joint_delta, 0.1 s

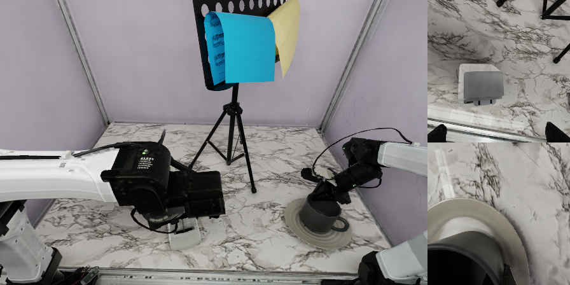R joints -5 84 52 -56 -30 -81, 249 -339 78, 9 50 -86, 97 -23 -4, 10. L joints -84 100 98 -81 -33 -103, 123 68 209, 56 -5 -83, 28 -93 25, 93. Camera -161 -4 633, 77 0 -64, 2 -100 2

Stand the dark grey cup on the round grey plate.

R501501499496506500490 L500501506499498501501
